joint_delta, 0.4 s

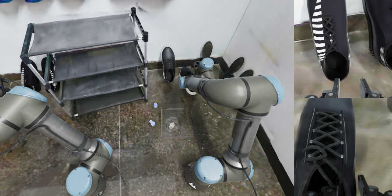R joints -90 -118 -105 -28 85 -8, 671 -459 62, 35 -9 -93, 11 -98 14, 34. L joints -28 -124 -85 -41 53 65, 611 822 171, 68 -6 -73, -15 -99 -6, 33. Camera -111 -9 1007, 57 -4 -82, -8 -100 -1

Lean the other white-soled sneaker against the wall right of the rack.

R504459646221487502499 L500500500500500500499
